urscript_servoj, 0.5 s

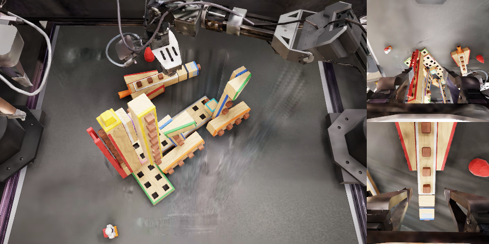R joints -21 49 -43 -2 84 -44, 210 50 69, 1 0 -100, 92 40 1, 48. L joints -12 -45 31 6 86 -14, -12 284 286, 1 -31 -95, 100 2 1, 53. Camera -254 2 729, 41 0 -91, 1 -100 0
servoj([-0.3683, 0.8466, -0.7497, -0.0344, 1.4677, -0.7659]) # right
rq_move(76) # right
servoj([-0.2020, -0.7927, 0.5416, 0.0966, 1.4948, -0.2524]) # left
rq_move(57) # left

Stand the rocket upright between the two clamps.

servoj([-0.3606, 0.8466, -0.7497, -0.0361, 1.4665, -0.7629]) # right
rq_move(70) # right
rq_move(54) # left
